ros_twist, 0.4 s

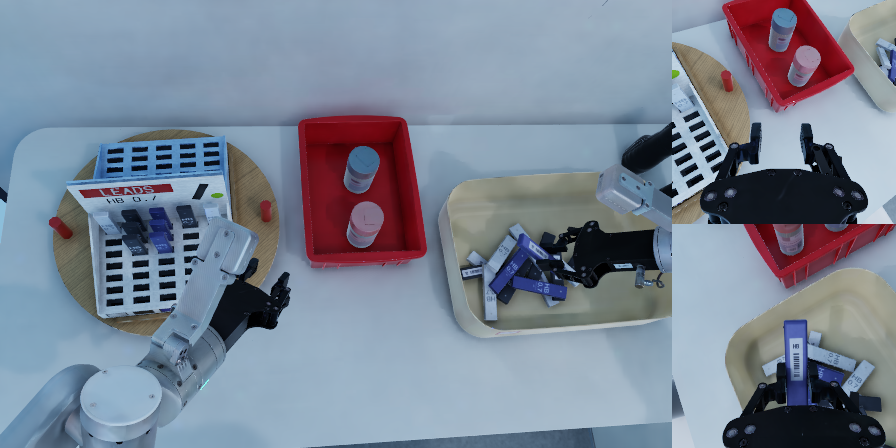R 523 -170 158, 17 64 -75, 91 -39 -13, 19. L 481 219 215, 66 -44 -61, -46 -88 14, 35. Camera 300 203 868, 35 -10 -93, -3 -99 10

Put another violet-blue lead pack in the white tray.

right_twist: {linear: {x: -0.038, y: 0.111, z: 0.005}, angular: {x: 0.14, y: -0.04, z: 0.21}}
right_gripper: {position: 0.006}
left_twist: {linear: {x: -0.013, y: -0.101, z: 0.002}, angular: {x: -0.13, y: -0.14, z: -0.31}}
left_gripper: {position: 0.036}
